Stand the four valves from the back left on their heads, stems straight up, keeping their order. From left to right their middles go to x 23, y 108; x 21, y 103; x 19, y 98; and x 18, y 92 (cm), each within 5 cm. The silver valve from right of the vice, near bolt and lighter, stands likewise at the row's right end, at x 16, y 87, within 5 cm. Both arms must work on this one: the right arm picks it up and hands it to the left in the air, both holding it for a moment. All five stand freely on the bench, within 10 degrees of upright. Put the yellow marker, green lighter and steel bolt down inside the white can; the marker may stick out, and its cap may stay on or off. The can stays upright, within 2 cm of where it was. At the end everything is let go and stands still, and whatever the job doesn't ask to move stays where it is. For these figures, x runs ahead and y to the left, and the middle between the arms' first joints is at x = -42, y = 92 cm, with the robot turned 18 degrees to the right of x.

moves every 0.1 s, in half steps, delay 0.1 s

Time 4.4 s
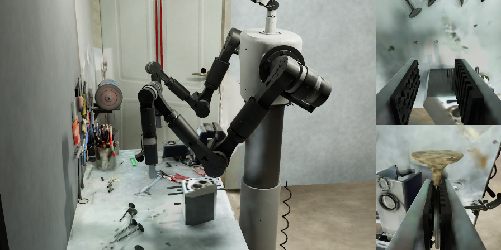C521 R464694762505597477485523596004e518686801 L467683607504600503491498600028e523675606

R492482499 L493488509e493492493
Le499500486
hold
hold
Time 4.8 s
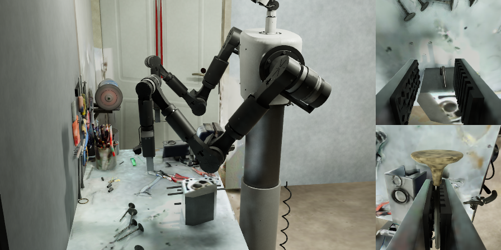C521 R463691762503597477484524596004e514683800 L466681609504600503491497600028e521672607

hold
R499502494e500500498
R494504479494502497497e500500498
R488508461488506497497e498498498
R484512442486508495497e496498496
